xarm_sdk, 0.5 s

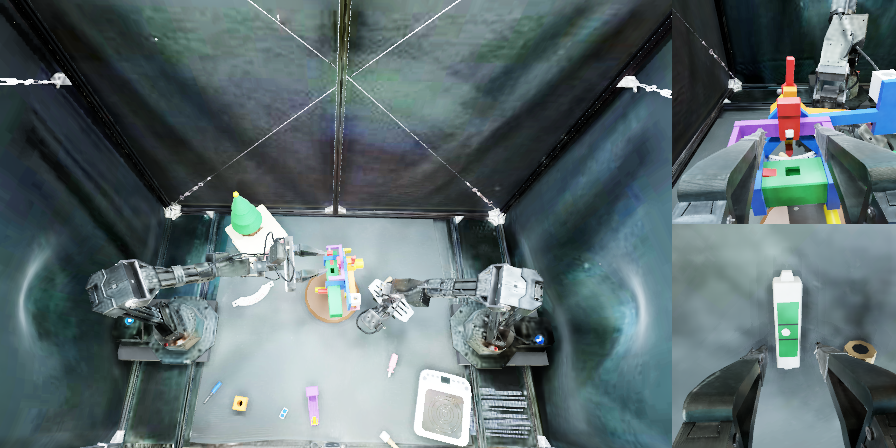R 85 -171 16, 0 1 -100, 70 72 1, 36. L 148 36 255, 10 -99 -4, -100 -10 0, 37. Camera -217 19 1256, 44 -1 -90, 1 -100 2
right.set_servo_cartesian([85.5, -170.8, 16.4, 179.4, -0.4, 135.8])
right.set_gripper_position(486)
left.set_servo_cartesian([148.1, 36.3, 255.3, 174.3, -87.8, -78.7])
left.set_gripper_position(502)

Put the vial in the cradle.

right.set_servo_cartesian([85.1, -173.8, 14.1, 179.8, -0.1, 135.8])
right.set_gripper_position(370)
left.set_servo_cartesian([148.1, 36.2, 255.3, 173.1, -87.8, -77.5])
left.set_gripper_position(511)
